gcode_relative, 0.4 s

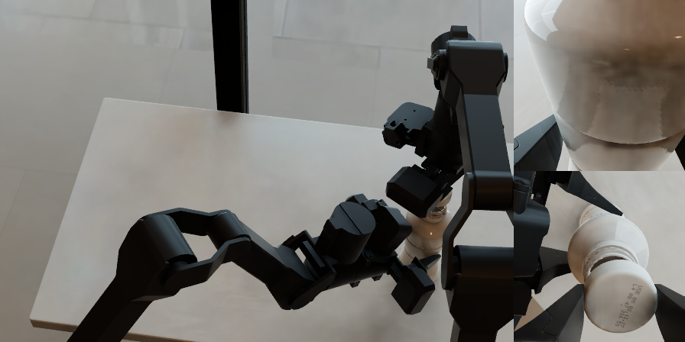R 359 -215 208, 1 1 -100, 84 -54 0, 33. L 358 -209 81, 58 -75 -34, -79 -61 1, 52. Camera -385 -87 1173, 61 10 -79, 15 -99 0

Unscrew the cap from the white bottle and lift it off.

T1 G91 G1 X-0.4 Y1.4 Z13.1 A0.1 B-1.7 C-0.9 S22.0
T2 G91 G1 X0.0 Y0.0 Z0.0 A0.0 B0.0 C0.0 S36.0
